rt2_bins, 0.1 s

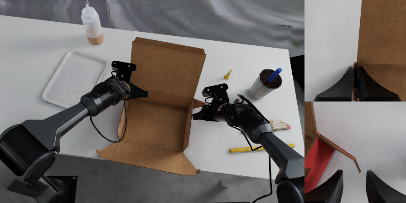R 344 -177 89, 39 18 -90, 39 -92 -2, 28. L 369 123 106, 47 -3 -88, -4 -100 1, 5. Camera -2 14 851, 42 2 -91, 14 -99 5

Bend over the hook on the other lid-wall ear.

0 127 128 128 128 128 128 181 128 128 128 128 128 128 255
